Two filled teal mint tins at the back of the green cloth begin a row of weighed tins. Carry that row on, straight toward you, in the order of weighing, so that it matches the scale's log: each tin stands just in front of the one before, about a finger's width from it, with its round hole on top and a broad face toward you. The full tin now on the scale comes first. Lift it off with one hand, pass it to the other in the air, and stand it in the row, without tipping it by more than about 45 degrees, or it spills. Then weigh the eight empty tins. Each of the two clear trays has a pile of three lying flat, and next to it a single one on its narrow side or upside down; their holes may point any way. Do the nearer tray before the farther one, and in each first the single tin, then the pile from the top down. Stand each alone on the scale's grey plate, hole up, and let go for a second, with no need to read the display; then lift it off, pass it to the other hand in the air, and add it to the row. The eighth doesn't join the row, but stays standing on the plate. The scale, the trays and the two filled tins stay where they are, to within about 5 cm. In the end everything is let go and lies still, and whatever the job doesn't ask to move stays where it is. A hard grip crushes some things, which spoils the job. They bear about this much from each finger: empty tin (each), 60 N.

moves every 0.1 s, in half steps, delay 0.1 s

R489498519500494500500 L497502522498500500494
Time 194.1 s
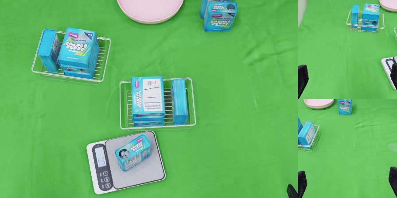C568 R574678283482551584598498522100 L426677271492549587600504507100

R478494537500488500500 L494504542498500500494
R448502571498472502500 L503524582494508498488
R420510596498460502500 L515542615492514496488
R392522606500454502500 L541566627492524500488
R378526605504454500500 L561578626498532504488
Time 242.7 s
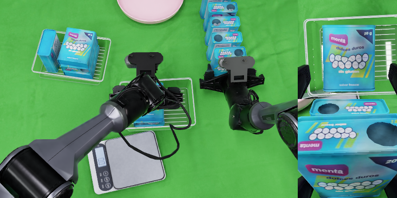C568 R548733371495549587600497508080 L495719339500594534600500502095

R504496502 L502506496
R504496502 L500506498
R502498502 L500504498
hold
hold
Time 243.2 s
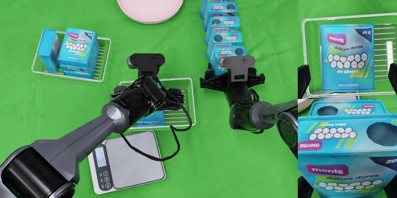C568 R548732372495549587600497507080 L495719339499594534600501500095

hold
R500510502 L498516504
R500520502502502502500 L500530508
R500526504 L499544514
R500526504502502504500 L495554518
R498516504 L493552520
R500506504 L493548520
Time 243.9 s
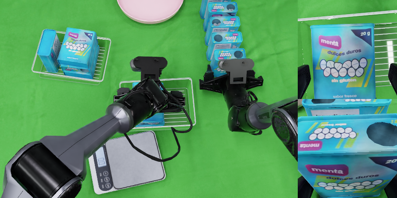C568 R548736372495548588600498507080 L497726340500594534600501498095

L491530514
R500504498 L493512510
R500504498500500500520 L494502506500496500494
R500504498500500500520 L494498504500496500494
R500504498498500500512 L494498506500496500488
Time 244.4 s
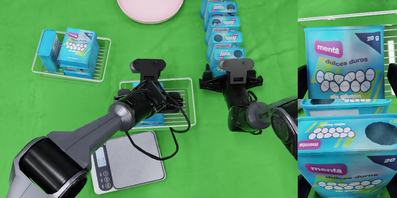C568 R548736373495547588600499506093 L496731342499594534600501499091

R500504498 L494498506500496498488
R500504498 L496498504500498500488
R500502498 L498498502500498500491
L498498502500498500494
L498498502498498500494
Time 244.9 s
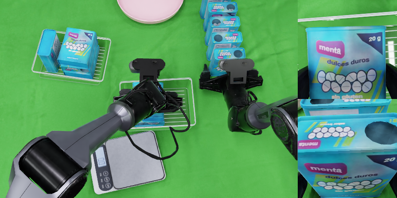C568 R548736373495547588600499506099 L496731342499594534600501500081

L500498500498500500504
hold
hold
hold
hold
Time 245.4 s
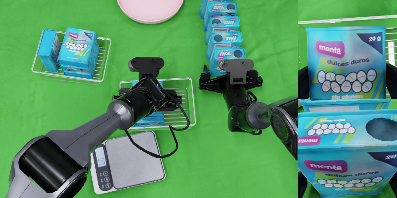C568 R548737373495548588600499506099 L495731343498594534600501500081

hold
hold
hold
hold
R501490484 L498480500
R502480466 L498462500
